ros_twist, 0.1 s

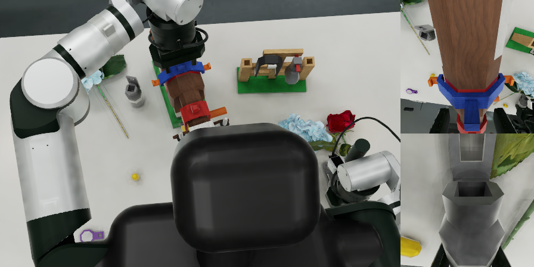R 91 -383 29, -23 -5 -97, 20 -98 0, 44. L 417 42 331, -17 -4 -99, 23 -97 0, 50. Camera 60 26 1192, 22 -2 -98, -8 -100 0

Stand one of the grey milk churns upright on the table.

right_twist: {linear: {x: 0.013, y: 0.016, z: 0.052}, angular: {x: 0.18, y: -0.60, z: -0.01}}
right_gripper: {position: 0.000}
left_twist: {linear: {x: 0.030, y: 0.020, z: 0.108}, angular: {x: 0.00, y: 0.00, z: 0.00}}
left_gripper: {position: 0.051}
